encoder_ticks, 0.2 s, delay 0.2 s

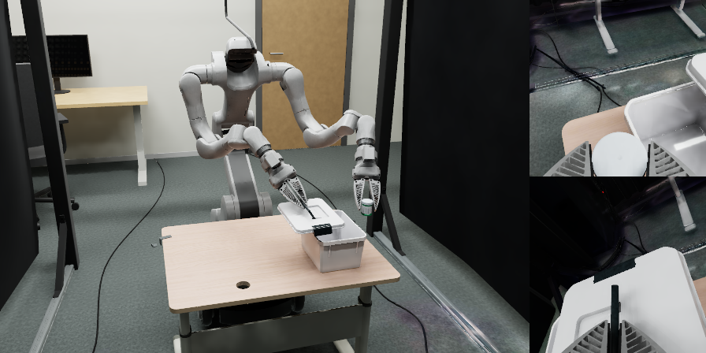R joints -38 9 -18 -105 56 -50 -47, 648 94 224, 75 37 -55, 2 -84 -54, 8. L joints 29 15 -11 -101 42 66 -72, 665 333 199, 67 -23 -71, -32 -95 1, 47. Camera 2142 -414 904, -91 22 -34, 24 97 0
1617,2155,1838,848,2690,1480,1517,8,2380,2214,1927,900,2523,2800,1234,47

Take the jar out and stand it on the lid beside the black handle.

1644,2234,1739,975,2607,1603,1519,0,2380,2307,1930,946,2393,2762,1264,4
